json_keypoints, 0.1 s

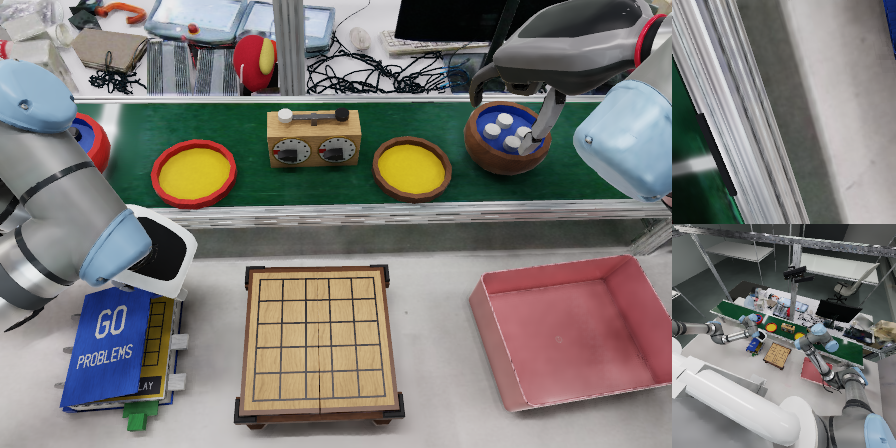R 625 -317 190, -10 24 -97, 91 41 0, 90, tips -30 79 209, -26 183 209, -24 122 123, -45 121 109, -64 116 91. L 503 239 -67, -19 37 -91, 2 -92 -38, 44, tips 39 100 199, 35 158 200, 26 121 120, 47 120 105, 66 113 87. Camera 194 -24 623, 52 -8 -85, -7 -100 5
{"right": {"points": [637.3, -345.6, 305.9, 574.9, -339.3, 189.8, 675.0, -294.6, 190.2], "thumb": [-29.9, 78.6, 209.5], "index": [-25.9, 183.4, 208.6], "middle": [-24.3, 121.8, 123.2], "ring": [-45.5, 121.2, 108.8], "little": [-64.0, 115.6, 91.0]}, "left": {"points": [526.2, 194.1, 41.5, 503.9, 209.3, -79.7, 502.9, 268.5, -55.2], "thumb": [39.2, 99.9, 199.0], "index": [35.4, 158.3, 200.0], "middle": [26.2, 121.1, 119.6], "ring": [47.3, 119.6, 105.0], "little": [65.7, 113.2, 87.3]}}

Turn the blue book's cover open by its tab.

{"right": {"points": [637.4, -345.7, 305.9, 572.3, -340.6, 189.8, 678.1, -293.4, 190.3], "thumb": [-30.0, 78.9, 209.4], "index": [-25.9, 183.2, 208.6], "middle": [-24.2, 121.8, 123.1]}, "left": {"points": [523.8, 247.9, 101.4, 502.6, 253.8, -19.3, 501.6, 302.9, -6.0], "thumb": [39.6, 103.3, 197.6], "index": [35.9, 154.7, 198.8]}}
